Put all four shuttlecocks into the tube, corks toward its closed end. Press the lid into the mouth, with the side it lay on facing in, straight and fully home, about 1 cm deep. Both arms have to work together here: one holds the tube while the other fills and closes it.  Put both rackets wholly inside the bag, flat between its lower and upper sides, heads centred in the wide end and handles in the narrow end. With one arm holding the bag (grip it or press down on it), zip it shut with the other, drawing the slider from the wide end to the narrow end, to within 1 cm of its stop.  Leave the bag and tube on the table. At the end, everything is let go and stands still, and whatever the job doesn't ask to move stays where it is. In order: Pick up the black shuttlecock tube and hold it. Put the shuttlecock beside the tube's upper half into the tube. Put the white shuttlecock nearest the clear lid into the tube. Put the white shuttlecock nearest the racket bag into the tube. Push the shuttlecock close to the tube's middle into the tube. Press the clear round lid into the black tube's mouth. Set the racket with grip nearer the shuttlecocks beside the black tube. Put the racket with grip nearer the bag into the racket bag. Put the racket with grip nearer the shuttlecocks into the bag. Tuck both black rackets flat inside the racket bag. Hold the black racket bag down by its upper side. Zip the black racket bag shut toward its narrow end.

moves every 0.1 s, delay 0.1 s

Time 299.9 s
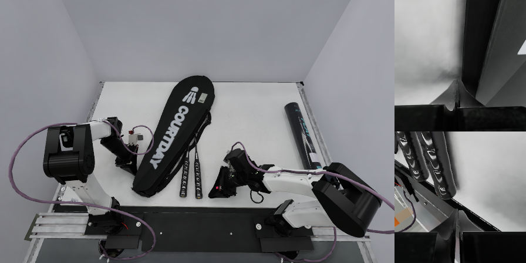C555 R510706319431572508571570492000 L434710343542590488588457483000

R475505507503499502500 L503501498
R468499508504499502500 L503502498500498500500
R462495509504499503500 L503502498
R458491513505500503500 L503502499
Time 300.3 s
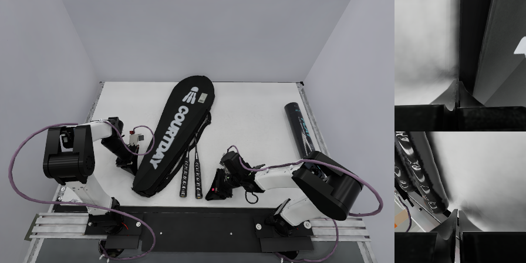C555 R504710318431573505572569492000 L435710342542590488589457483000

R459491513505501503500 L503502500
R460492512504501502500 L503502500
R461492511504502502500 L503503500
R463493511503502502500 L503503501501498500500
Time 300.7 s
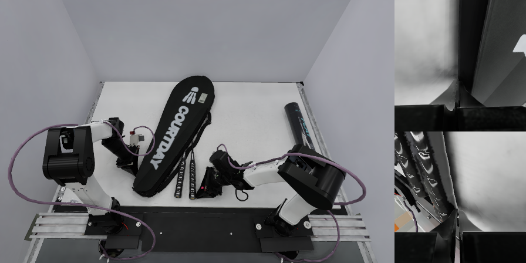C555 R496710320431572505572569493000 L435710341542590488589457484000

R465493510503501502500 L503502501
R467493510503501502500 L503502501
R468493509503501502500 L503502501
R469493508503501502500 L503503500501498499500
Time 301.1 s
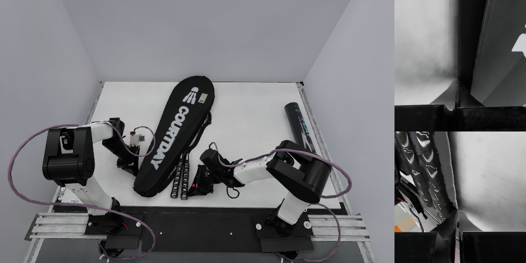C555 R487710322431572506572570493000 L436710341541590488589457484000

R469494507503500502500 L503503500
R469495507503500502500 L503503500
R469495507503500501500 L504502501501498499500
R469495506 L504502501
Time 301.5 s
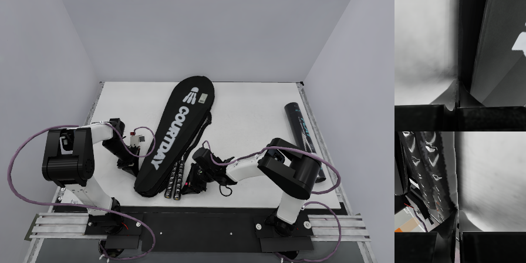C555 R480710324430571505571570494000 L436710341542590489589457485000

R470495506 L504502501
R473496505 L504502501501498500500
R476497504 L504502501
R478498503 L504502501
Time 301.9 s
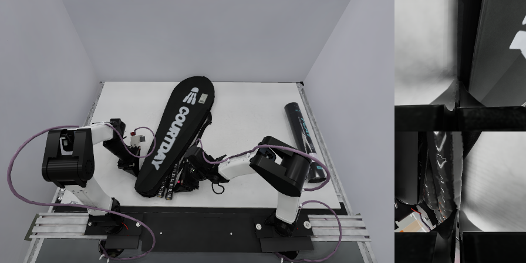C555 R474708325429570506570571495000 L437710340542590489589457485000

R478499502 L503503500500497499500
R478500502 L504503500
R479501502 L504503500
R479501502 L504503500
